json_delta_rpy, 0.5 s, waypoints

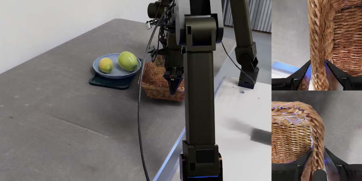R 320 -266 70, -12 33 -94, 27 -90 -34, 17. L 192 -21 74, -4 11 -99, 29 -95 -11, 22. Camera -61 705 545, 40 -75 -53, -88 -48 1

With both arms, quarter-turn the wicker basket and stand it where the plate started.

{"right": {"position": {"x": 1.6, "y": -0.6, "z": -17.4}, "rotation": {"roll": 0.1, "pitch": -0.5, "yaw": 1.6}, "grip": 0.00}, "left": {"position": {"x": -0.8, "y": 0.3, "z": -22.1}, "rotation": {"roll": 1.3, "pitch": 0.1, "yaw": 1.9}, "grip": 0.00}}
